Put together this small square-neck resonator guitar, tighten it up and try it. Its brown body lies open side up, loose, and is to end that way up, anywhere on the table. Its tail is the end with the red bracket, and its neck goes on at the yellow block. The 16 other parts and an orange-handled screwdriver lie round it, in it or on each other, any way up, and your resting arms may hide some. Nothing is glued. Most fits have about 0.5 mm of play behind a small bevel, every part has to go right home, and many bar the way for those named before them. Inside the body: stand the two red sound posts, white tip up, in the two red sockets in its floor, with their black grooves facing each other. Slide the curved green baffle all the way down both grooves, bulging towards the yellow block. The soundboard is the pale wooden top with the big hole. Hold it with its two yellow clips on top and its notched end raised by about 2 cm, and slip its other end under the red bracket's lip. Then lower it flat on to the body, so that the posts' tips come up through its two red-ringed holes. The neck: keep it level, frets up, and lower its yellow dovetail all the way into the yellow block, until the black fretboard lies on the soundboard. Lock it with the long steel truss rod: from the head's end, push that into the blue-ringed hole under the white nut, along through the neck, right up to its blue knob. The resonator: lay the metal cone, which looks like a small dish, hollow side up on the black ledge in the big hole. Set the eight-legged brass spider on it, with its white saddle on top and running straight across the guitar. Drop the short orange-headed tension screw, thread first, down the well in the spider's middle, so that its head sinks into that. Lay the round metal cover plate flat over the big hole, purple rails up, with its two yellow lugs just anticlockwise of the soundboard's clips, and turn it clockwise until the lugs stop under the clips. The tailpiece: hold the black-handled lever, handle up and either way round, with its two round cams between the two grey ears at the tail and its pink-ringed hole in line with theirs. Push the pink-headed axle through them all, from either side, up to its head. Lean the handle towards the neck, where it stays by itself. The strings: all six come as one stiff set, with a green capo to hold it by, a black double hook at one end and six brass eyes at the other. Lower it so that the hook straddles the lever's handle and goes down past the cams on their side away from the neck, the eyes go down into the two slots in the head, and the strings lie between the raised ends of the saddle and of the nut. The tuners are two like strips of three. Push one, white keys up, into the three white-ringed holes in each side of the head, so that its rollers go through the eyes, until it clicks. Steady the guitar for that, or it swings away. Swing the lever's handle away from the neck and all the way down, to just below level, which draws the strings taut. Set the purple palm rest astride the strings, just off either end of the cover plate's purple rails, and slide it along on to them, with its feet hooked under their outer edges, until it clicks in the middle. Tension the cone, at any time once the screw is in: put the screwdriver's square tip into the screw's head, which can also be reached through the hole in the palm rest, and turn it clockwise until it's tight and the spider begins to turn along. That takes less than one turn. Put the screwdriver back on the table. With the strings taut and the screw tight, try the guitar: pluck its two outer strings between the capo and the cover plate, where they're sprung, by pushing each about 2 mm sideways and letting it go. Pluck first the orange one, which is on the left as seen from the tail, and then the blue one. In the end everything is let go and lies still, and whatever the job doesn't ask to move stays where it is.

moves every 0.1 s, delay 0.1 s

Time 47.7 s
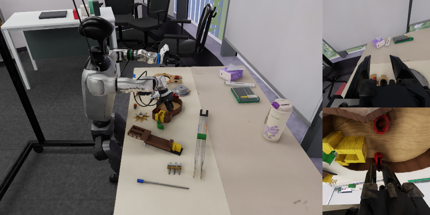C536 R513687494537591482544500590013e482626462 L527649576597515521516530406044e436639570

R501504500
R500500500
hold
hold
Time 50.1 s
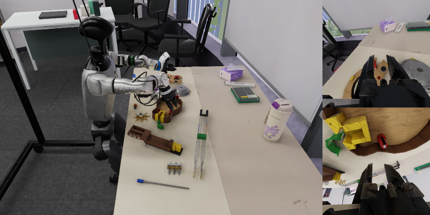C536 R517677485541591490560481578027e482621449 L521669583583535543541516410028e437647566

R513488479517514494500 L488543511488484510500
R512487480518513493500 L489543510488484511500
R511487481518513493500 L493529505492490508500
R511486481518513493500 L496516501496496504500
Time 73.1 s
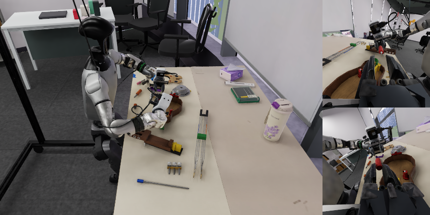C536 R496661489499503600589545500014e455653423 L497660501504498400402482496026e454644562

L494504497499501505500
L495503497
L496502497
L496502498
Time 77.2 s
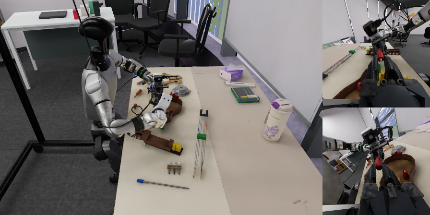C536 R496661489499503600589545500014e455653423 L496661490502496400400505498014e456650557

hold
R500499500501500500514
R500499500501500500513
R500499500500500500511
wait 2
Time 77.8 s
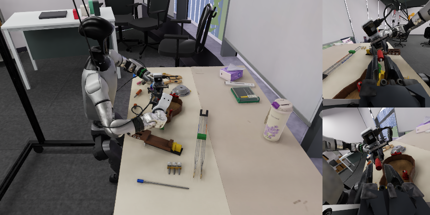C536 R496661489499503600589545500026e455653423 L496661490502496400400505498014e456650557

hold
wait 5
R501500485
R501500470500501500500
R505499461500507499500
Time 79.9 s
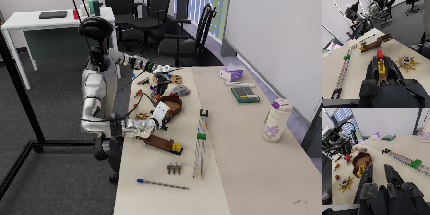C536 R509658451561523576572522435026e437640410 L495661492473532409415536539014e466642553

R518494467488520494500 L501503505515511487490
R518495466488521494500e493497499 L500504505515511488490
R518495465488521493500 L500505506515512488490
R517495464488521494500 L501506506515511488490
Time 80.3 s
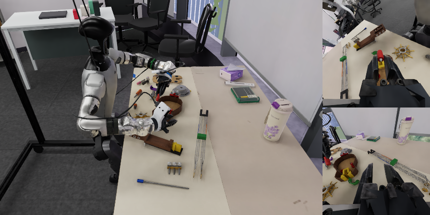C536 R515655441579526556556509417026e434637409 L495663494467552421427539556014e470637551

R516497463488521495500 L501505506515511488490
R515497462488522495500 L501506506516511488490e509480495
R515496461488522494500 L501506506516512488490e509479494
R514496461488522494500 L500508507516512489490
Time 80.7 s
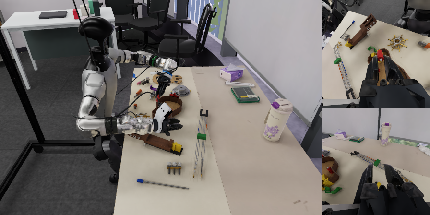C536 R521654430591526531534495406026e434638409 L495665496466570438442536573014e473633550

R514496461489522494500 L500509508515511489490
R513498462490522495500 L501508507515511489490
R512500463490523495500 L502507506515512488490
R507502474493515498500 L502503504510508492490e505484495
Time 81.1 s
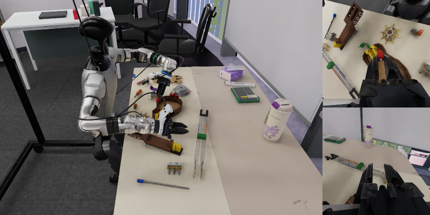C536 R526651419598520505508483402026e436639410 L495669499468584456457528586014e475628548

R506503476493514498500 L503503504509507492490e504482496
R506502476493515498500 L502504505509507492490
R506500477493515497500 L501505503508507493490
R502503485495509499500 L502505504510509491490
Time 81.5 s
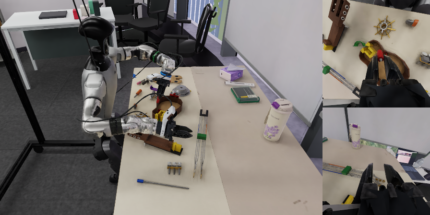C536 R529650412598516488492478403026e438641410 L495671501472591469467522592014e476624546

R500504491497504500500 L504505503511511489490
R499503495 L505506504512512486490
R499502496 L505506503512513486490e503485492
R499501496 L504503502508508490490e502486494
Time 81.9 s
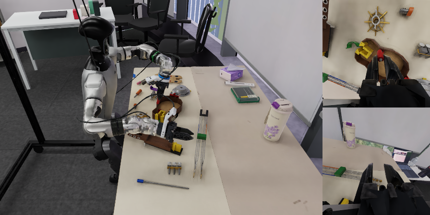C536 R529651411598516485489477403026e439641411 L496673502481597484484513598014e477622544

R499501496 L504504502508509491490
R499502497 L503507502508510490490
R500502498 L505503501506508491490
L505503499506509490490
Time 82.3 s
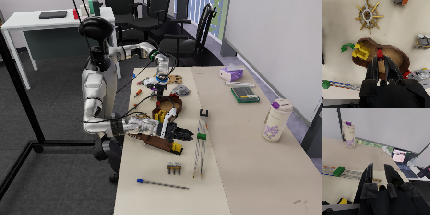C536 R529651410598516484488475404026e439642411 L496676503489599495497505600014e478620542

L505503498506511488490
L505502498505509490490
L505499499502504494490
L505497499
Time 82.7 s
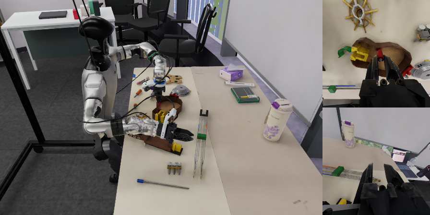C536 R529652410597516484488475404026e439642411 L496677503497600501507499600014e478620541

L504496499
L504496499
L504496499
L503497499
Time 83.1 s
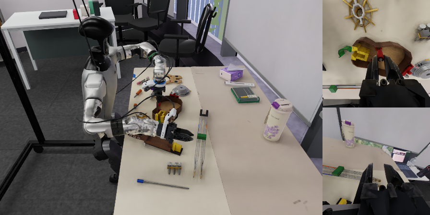C536 R529652410597516484488475404026e439642411 L496677502498600501508499600014e478619541

L502498500
L502499500
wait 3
L500506499500501501490
L500510499
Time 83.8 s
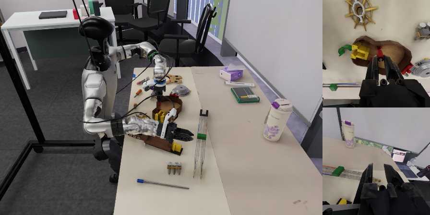C536 R529652410597516484488475404026e439642411 L497676502499600500507500600014e478619541

L499513499501502502490
L498510501
L498509501
L498510502
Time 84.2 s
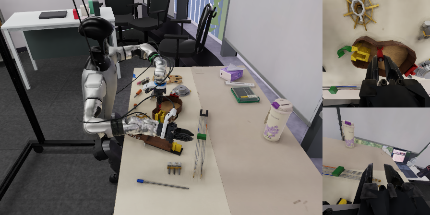C536 R529652410597516484488475404026e439642411 L497679501498600501509499600014e479621540

L498511502
L498511502
L499510501
L498508501
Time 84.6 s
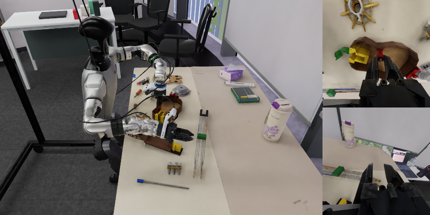C536 R529652410597516484488475404026e439642411 L497682502498600501509499600014e479622539

L498505501
L498503502
L498503502
L498503502
L498503501
L499502501
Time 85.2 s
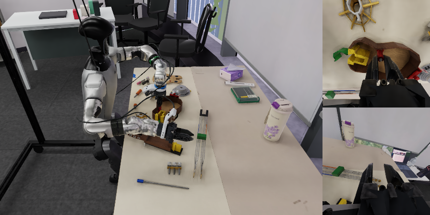C536 R529652410597516484488475404026e439642411 L497683502497600501509499600014e479623539

hold
hold
hold
hold
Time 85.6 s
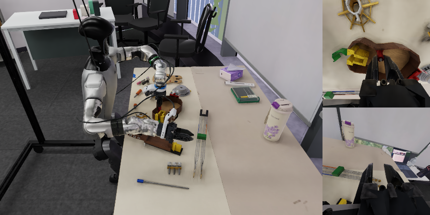C536 R529652410597516484488475404026e439642411 L497683502497600501509499600014e479623539

L499501500500500501490
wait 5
L499501500
L499502500
L500503500
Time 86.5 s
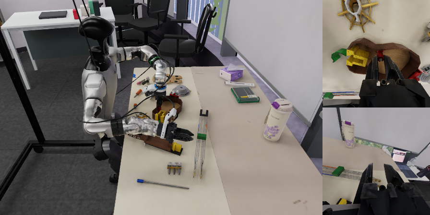C536 R529652410597516484488475404026e439642411 L497684502496600501509499600014e479623539

L500503500
L500503500
L501503501
L501505501
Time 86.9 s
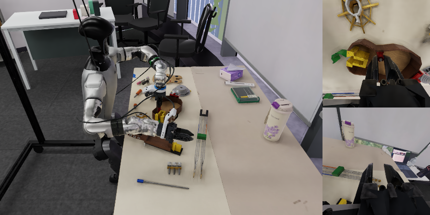C536 R529652410597516484488475404026e439642411 L496684502496600501509499600014e479624539

L500500500
hold
L500499500
hold
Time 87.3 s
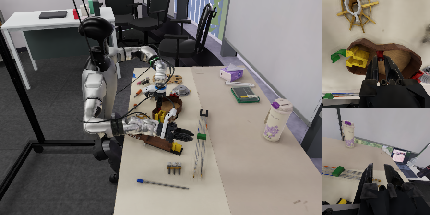C536 R529652410597516484488475404026e439642411 L497684502496600501509499600014e479624539

hold
L500501500
L500502500
L500504500
L500505500
L499506500
L499505500
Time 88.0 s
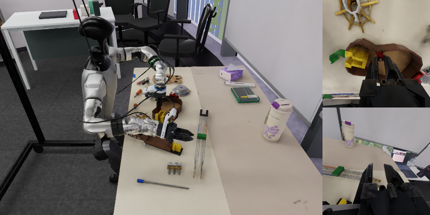C536 R529652410597516484488475404026e439642411 L497686502497600501509499600014e479624539

L499505500
L499505500
L499506500
L500506500
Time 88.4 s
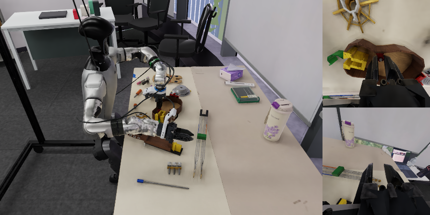C536 R529652410597516484488475404026e439642411 L497687502497600501509499600014e479625539

L500505500
L499503500
L499501500
L499500500
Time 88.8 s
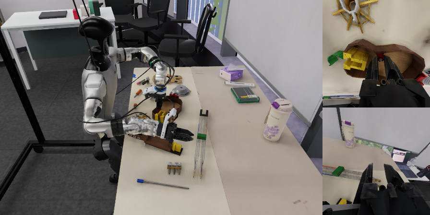C536 R529652410597516484488475404026e439642411 L497687502497600501509499600014e479625539

L499499500
L500498500
L500498500
hold
L500500500
L500502500
L500503500
L500505501
L499505500
L499504500
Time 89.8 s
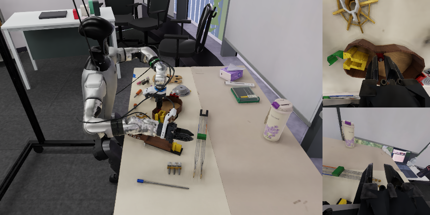C536 R529652410597516484488475404026e439642411 L497687502497600501509499600014e479625539

L499503500
L499501500
L499499500
L499498500
L500498500
L500499499
L500501499
L500502499
L499502499
L498502500
L498501500
L498501501
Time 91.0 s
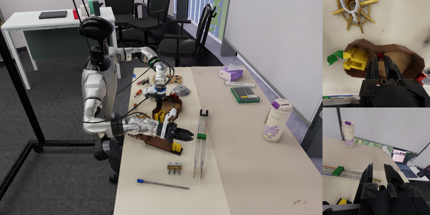C536 R529652410597516484488475404026e439642411 L497687502497600502509499600014e479625539

L499502501
L499502502
L500503502
L499503501
L500503501
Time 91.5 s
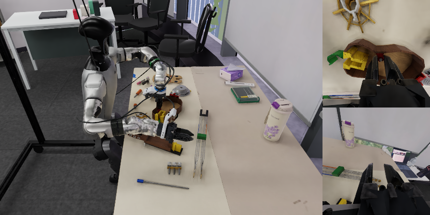C536 R529652410597516484488475404026e439642411 L497687502497600501508499600014e479625539

L500502501
L500501501
L500500501
L501500501
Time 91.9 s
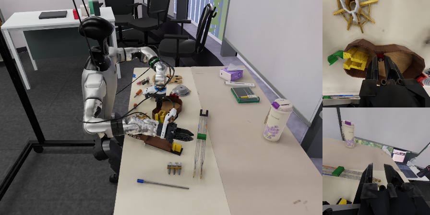C536 R529652410597516484488475404026e439642411 L497687502496600501509500600014e479625539

L501500500
L502500500
L501499500
L501499499
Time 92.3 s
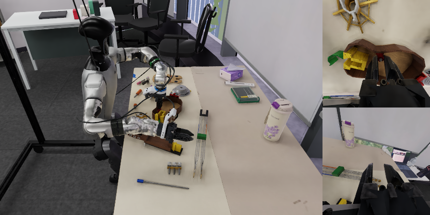C536 R529652410597516484488475404026e439642411 L497687502496600501510499600014e479625539

hold
L500499498
L500500498
hold
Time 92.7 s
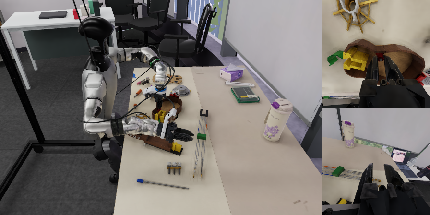C536 R529652410597516484488475404026e439642411 L497687502496600502509499600014e479625539

L500500499
L499500499
hold
hold
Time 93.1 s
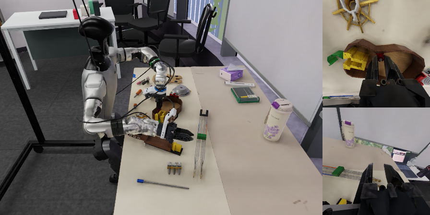C536 R529652410597516484488475404026e439642411 L497687502497600502509498600014e479625539

L499501500
L498501500
L498501501
L498502501
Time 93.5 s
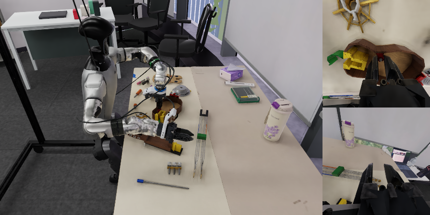C536 R529652410597516484488475404026e439642411 L497687502497600501508499600014e479625539

L499503501
L499504502
L499504502
L499503502
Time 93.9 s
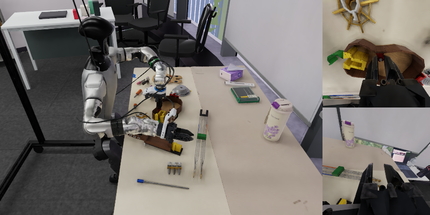C536 R529652410597516484488475404026e439642411 L497687502497600501508499600014e479625539

L499502502
L499502502
L500502502
L500502502
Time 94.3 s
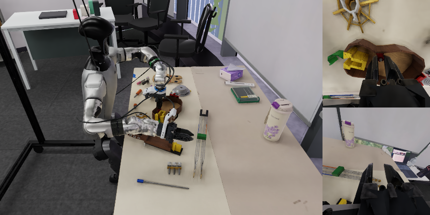C536 R529652410597516484488475404026e439642411 L497687502497600501509499600014e479625539

L501502502
L501501502
L501500502
L501500502
